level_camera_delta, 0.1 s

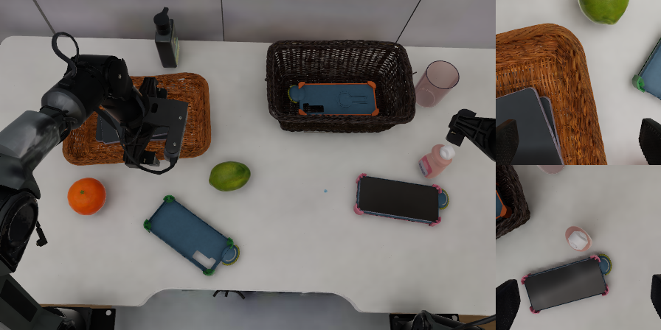R 390 674 286, 7 95 31, 91 7 -41, 99. L -158 772 341, 20 98 1, -13 3 -99, 91. Camera 907, 1 94 35, 100 -1 0

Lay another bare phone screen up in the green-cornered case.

R500500500500500500501 L468483532502486500501
